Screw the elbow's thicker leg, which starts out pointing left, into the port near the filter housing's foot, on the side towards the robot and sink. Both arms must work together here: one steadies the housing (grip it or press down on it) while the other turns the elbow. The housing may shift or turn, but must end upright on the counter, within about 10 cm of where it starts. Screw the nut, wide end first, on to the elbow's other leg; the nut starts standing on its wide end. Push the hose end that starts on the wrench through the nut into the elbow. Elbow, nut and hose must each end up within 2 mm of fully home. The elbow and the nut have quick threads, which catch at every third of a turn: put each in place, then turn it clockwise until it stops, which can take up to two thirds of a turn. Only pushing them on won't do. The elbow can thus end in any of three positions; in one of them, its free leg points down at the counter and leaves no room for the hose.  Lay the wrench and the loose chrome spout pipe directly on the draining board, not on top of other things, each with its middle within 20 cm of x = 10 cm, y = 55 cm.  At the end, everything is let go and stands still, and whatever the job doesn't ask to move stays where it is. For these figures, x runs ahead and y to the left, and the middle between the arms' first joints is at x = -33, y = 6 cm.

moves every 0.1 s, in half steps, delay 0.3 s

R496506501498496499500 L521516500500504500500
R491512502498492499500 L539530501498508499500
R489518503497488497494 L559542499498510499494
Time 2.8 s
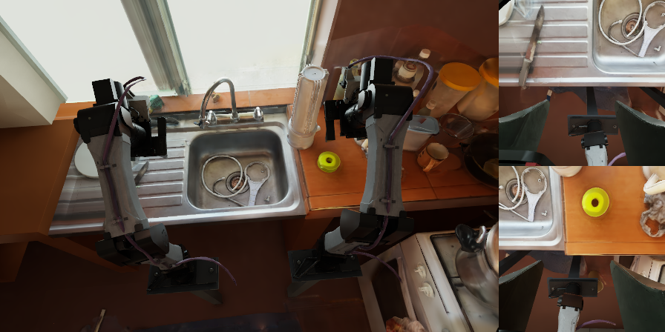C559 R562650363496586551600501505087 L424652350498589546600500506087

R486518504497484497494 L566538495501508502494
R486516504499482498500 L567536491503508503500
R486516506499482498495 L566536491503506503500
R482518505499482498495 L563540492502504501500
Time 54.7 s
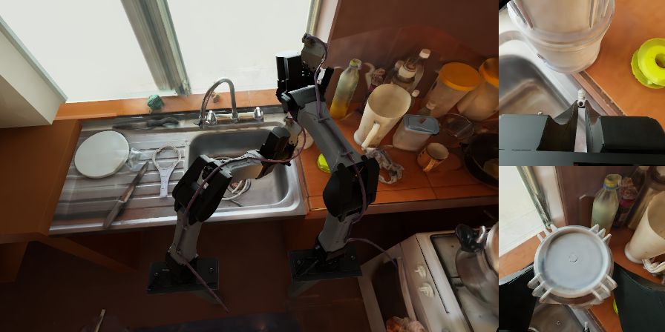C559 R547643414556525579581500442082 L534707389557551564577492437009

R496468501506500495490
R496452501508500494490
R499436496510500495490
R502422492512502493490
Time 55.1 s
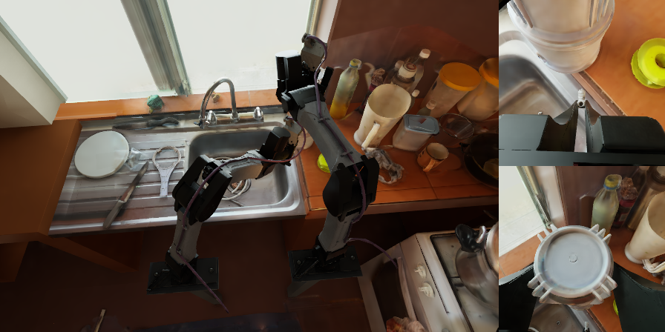C559 R547643415556525579581499442082 L534707389557551564577492437009

R506408487517504493490
R510408482518506495490
R513412479520506498490
R511414476521508500490
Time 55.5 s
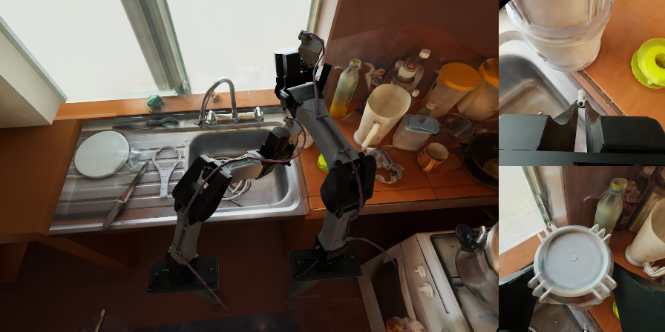C559 R546643417555526580583496444082 L534707389557551564577492437009

R511418476521508500490
R518418476520502502490
R522420477518496503490
R524426476515484505490
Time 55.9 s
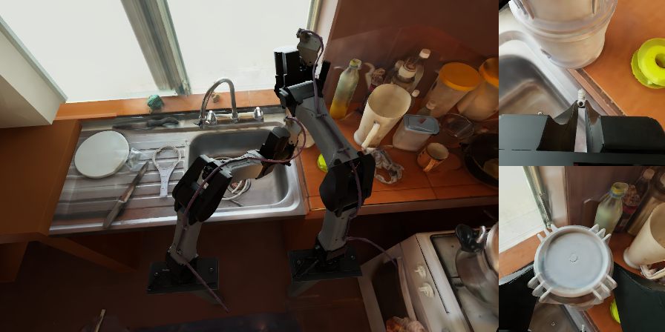C559 R546642418555525580583494445082 L534707389557551564577492437009

R525428472512474508490
R531430466510470507490
R528436463508466507490
R521446465506462506490
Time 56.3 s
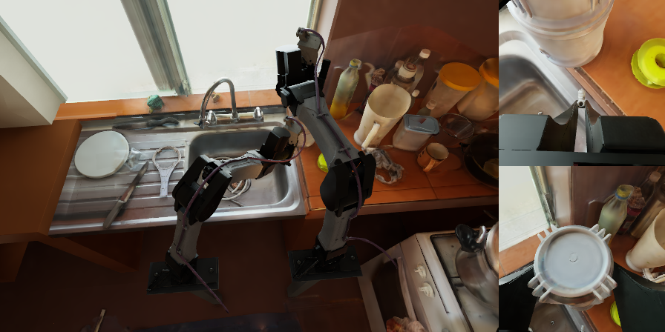C559 R546642419550526583586494450082 L534707389557551564577492437009

R514456469505458506490
R507460469505456506490
R503460470507454504490
R499456468510452503490
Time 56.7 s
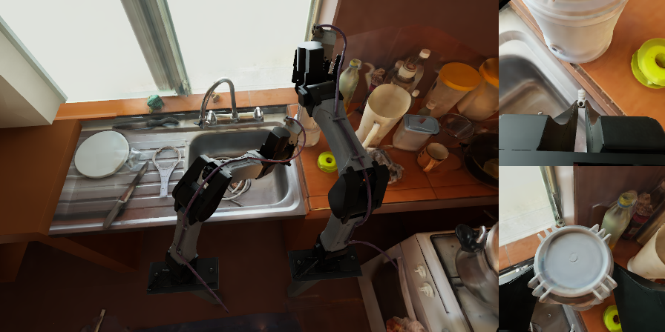C559 R551639418536529589593497463082 L534707389557551564577492437009

R497450468513452504490
R497446470515450505490
R495444469518450503490
R488450469516452503490
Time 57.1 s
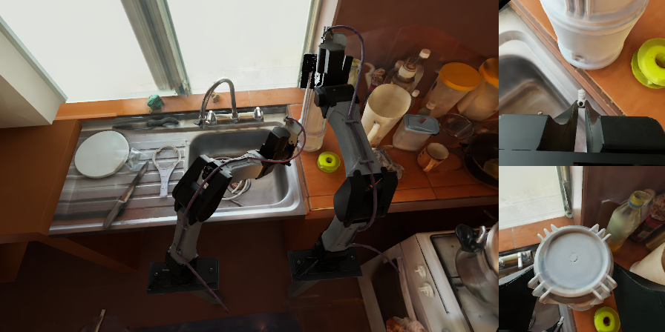C559 R555642417518535592598498482082 L534707389557551564577492437009

R483454468516454503490
R478464468516466503490
R476472470516474503490
R475482472514482502490
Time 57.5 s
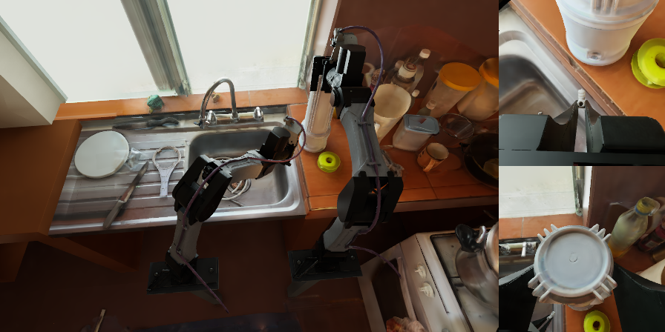C559 R558643417500536593600501500082 L534707389557551564577492437009

R479492473511486503490
R481502473508490502490
R484510476505492504490
R486518479503492503490
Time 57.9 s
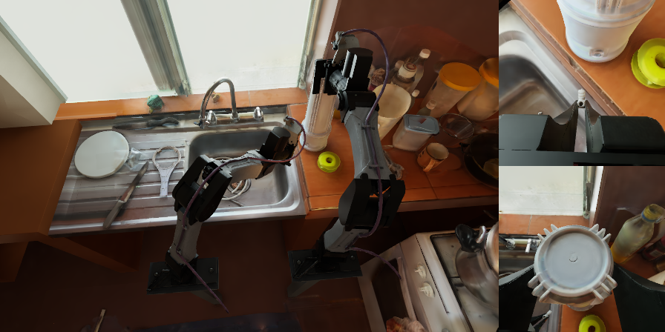C559 R558643416492532594600500509082 L534707389557551564577492437009

R485528481501492504490
R484544483494492505490
R484556485489492503490
R483558487487492502490
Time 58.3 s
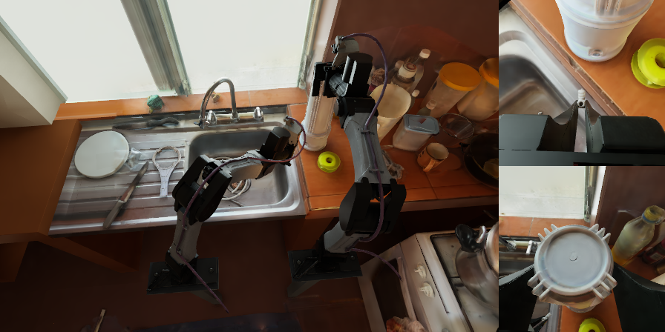C559 R557643415491528596600500510082 L534707389557551564577492437009

R483568487484492504490
R485576487482494503490
R487582488480494502490
R489588488479494502490
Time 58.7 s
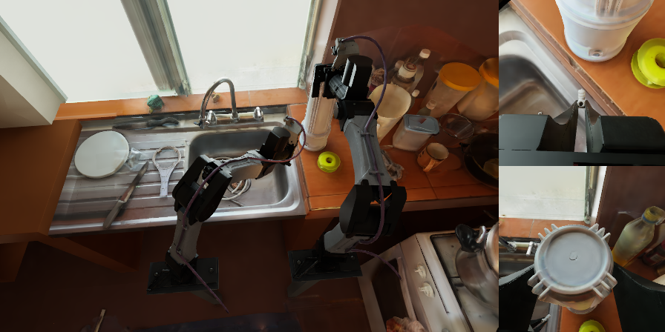C559 R557643415491526596599499510082 L534707389557551564577492437009

R489590488477494501490
R489596488474494503490
R489602488474494503490
R489604488472494502490
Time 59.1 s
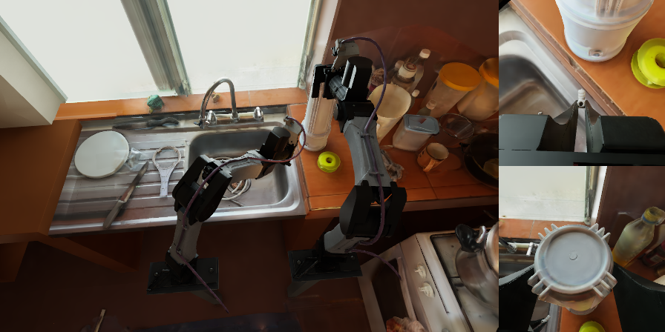C559 R557643415490525596599499510082 L534707389557551564577492437009

R489604488472494502490
R491604489472494502490
R491604489472494502490
R488604490472494502490
R488604490472494502490
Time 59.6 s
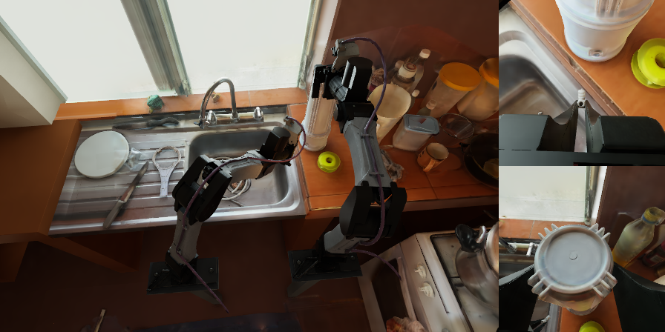C559 R557643415490524596599499510082 L534707389557551564577492437009

R488604490472494502490
R490602491472494502490
R490602491472494502490
R495602488472496502490
R498602487472496502490
R499602483472496502490
R499602483472494502490
R501602482472494502490
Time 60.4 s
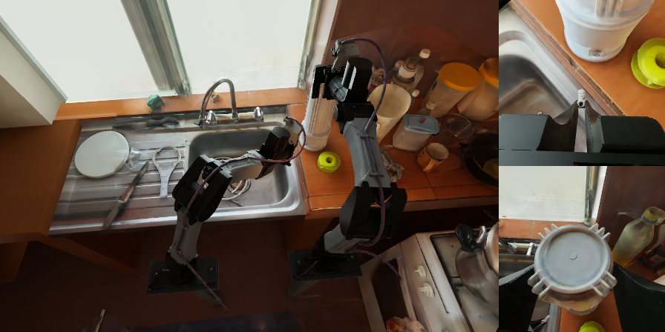C559 R557643414490524597599499510082 L534707389557551564577492437009

R502600480472494502490
R504600480472496502490
R504600480473496500490
R504598480473496500490
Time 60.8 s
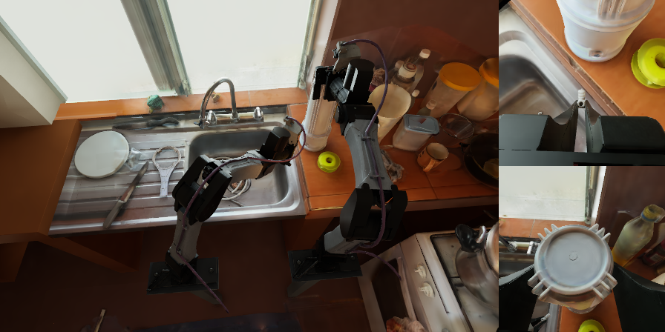C559 R557643413490524597599499511082 L534707389557551564577492437009

R503598482473496500490
R502596486473496500490
R500596487473496500490
R500596487475496501490
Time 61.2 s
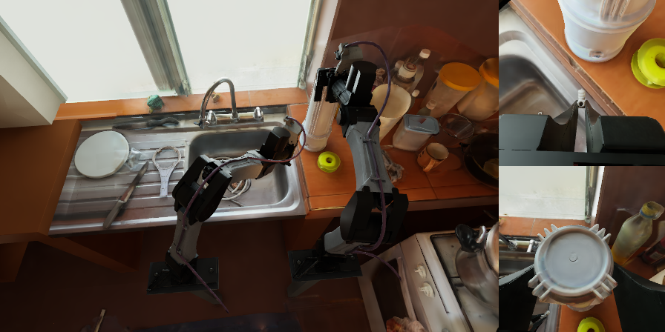C559 R558643411489524596599500511082 L534707389557551564577492437009

R502596488475496501490
R500598487473496500490
R500598487473496500490
R500596487473496500490
R500596487473496500490
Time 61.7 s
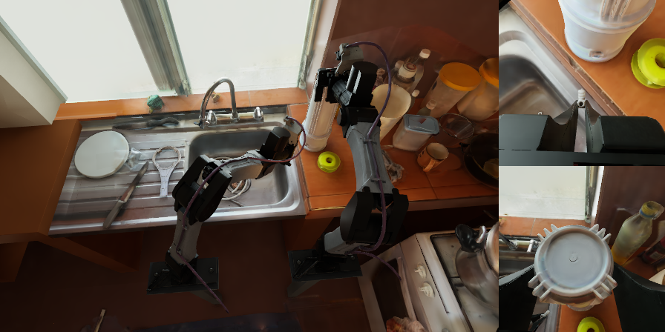C559 R558643411489524596599500511082 L534707389557551564577492437009

R501596490473496500490 L502500501494500494492
R501594490473496500490 L506502502490500486492
R499594489473496500490 L510502503480500477492
R501594490473496500490 L513506504474502469492
R501596490473496500490 L518508503469502464492
R499594489473496498490 L522512503467504463492
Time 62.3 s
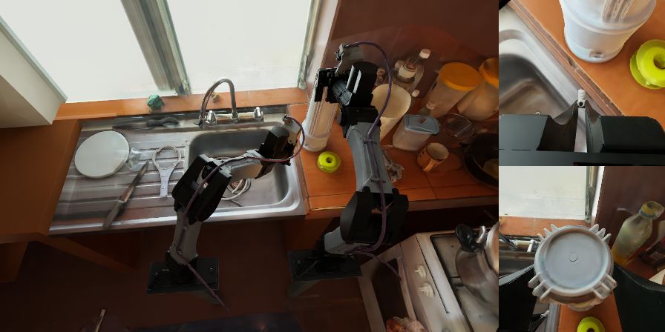C559 R558643411489524596599500511082 L534707389559550563577488438009

R501594490473496500490 L523522499465504464492
R501594490473496500490 L526522497464506462492
R499594489473496498490 L527518500464504462492
R499594489473496498490 L525516499464504462492
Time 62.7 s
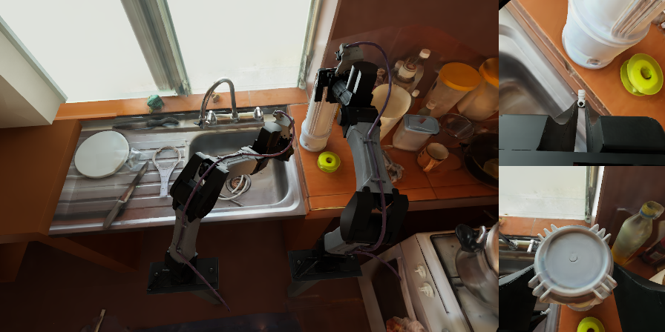C559 R558643411489524596599500511082 L534706390567546558574467441009

R501594490473496500490 L527516500464504462492
R501594490473498500490 L525512501464506462492
R501594490473496498490 L525512501462506461492
R501594490473496500490 L523512501462506461492
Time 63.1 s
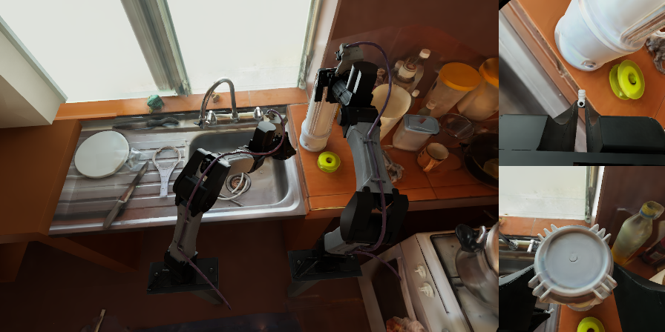C559 R558643411489524596599500511082 L537708391576541551565444448009

R501594490473498500490 L525510501462506461492
R501594490473498498490 L523512501461506463492
R501594490473496500490 L522512503461504463492
R501594490473498500490 L520512502461504463492
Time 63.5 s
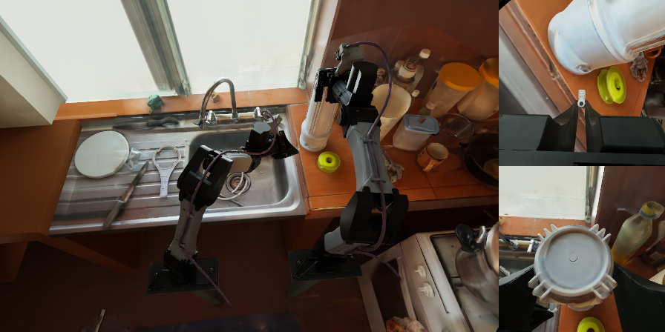C559 R558643411489524596599500511082 L539708392584532545551425457009

R501594490473496498490 L518514503461504463492
R501594490473498498490 L518516503459504464492
R501596490473498500490 L513518504463504470492
R501596490473498500490 L512516502468504476492
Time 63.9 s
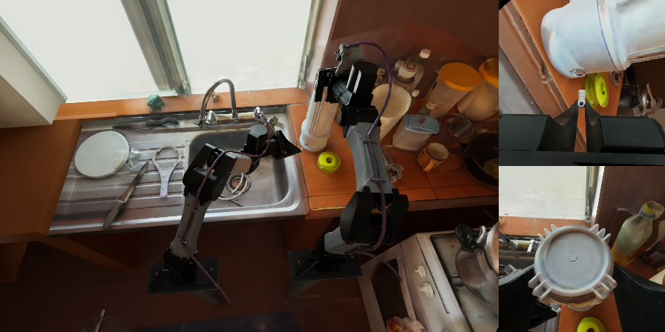C559 R558643411489524596599500511082 L542709392589520540534411469009

R501594490473498500490 L510512503479504485492
R501594490473498498490 L507510504485504493492
R501594490473498500490 L506510506492502498492
R501594490473498500490 L504512507
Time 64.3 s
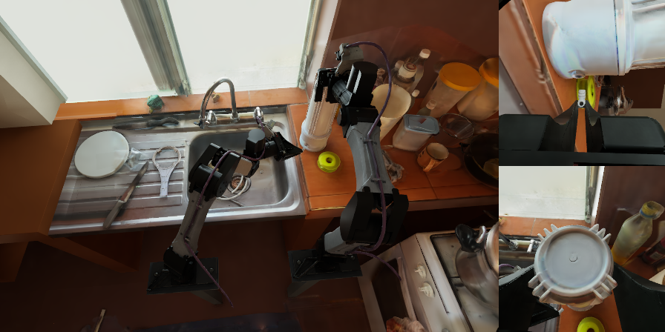C559 R558643411489524596599500511082 L543710392592511537519403483009

R501594490473498498490 L504514507
R501594490473496500490 L504514507
R501596490473498500490 L503516505
R499594489473496500490 L499514502
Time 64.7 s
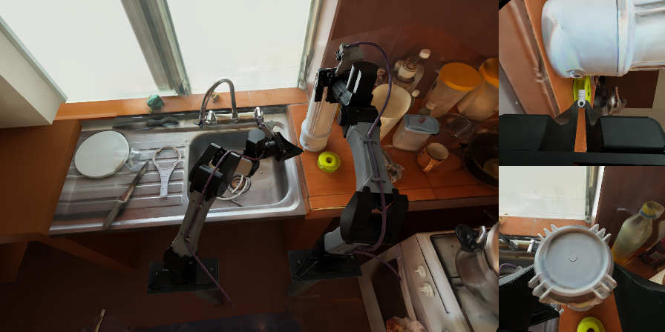C559 R558643411489524596599500511082 L544709392593510536516402486009

R501594490473498498490 L500508500
R501594490473498498490
R501594490473498500490
R501594490473496500490
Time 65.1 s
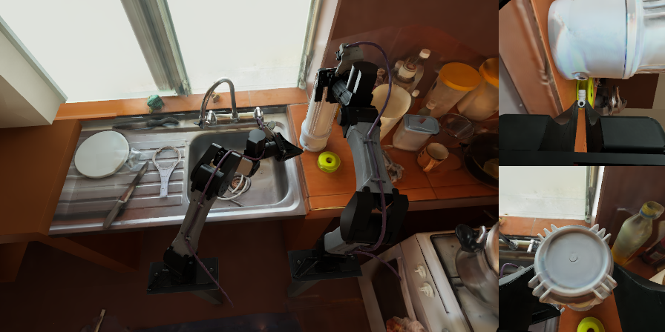C559 R558643411489524596599500511082 L544711393593511536517402487009

R501594490473498500490
R501594490473498500490
R501594490473498500490 L501500502
R501594490473498498490 L500502506
R501594490473498498490 L500502508
R501594490473498500490 L498504508
R501594490473498500490 L498504508
R501594490473498500490 L500504506
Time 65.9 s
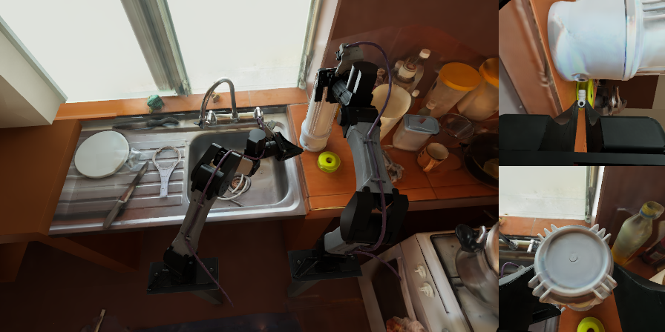C559 R558643411489524596599500511082 L544711394593511536516402487009

R501594490473496500490 L501502504
R501594490473498498490 L501502504
R501594490473498498490 L503502503
R501594490473498500490 L506502500
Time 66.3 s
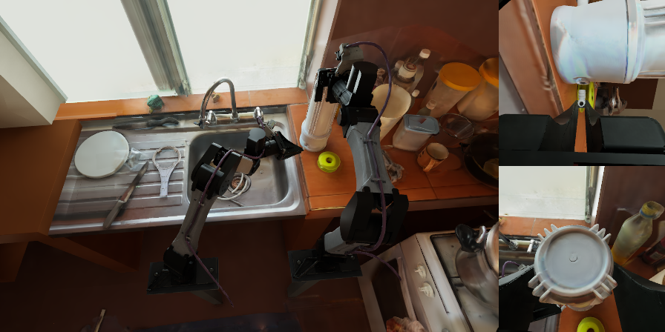C559 R558643411489524596599500511082 L544711395593511536517402487009

R501594490473498500490 L506504500
R501594490473498500490 L504504499
R501594490473498498490 L504502499
R501594490473498500490 L505502497
